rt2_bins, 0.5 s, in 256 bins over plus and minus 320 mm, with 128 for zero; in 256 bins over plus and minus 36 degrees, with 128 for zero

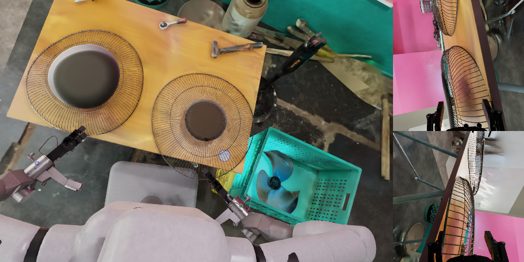R 187 -173 62, 66 70 -25, 14 21 97, 68. L 280 291 50, 79 -56 -24, -19 14 -97, 67. Camera 154 26 1039, 19 -15 -97, 11 -98 17

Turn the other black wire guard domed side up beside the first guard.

0 128 128 128 128 128 128 11 113 126 134 128 128 128 13
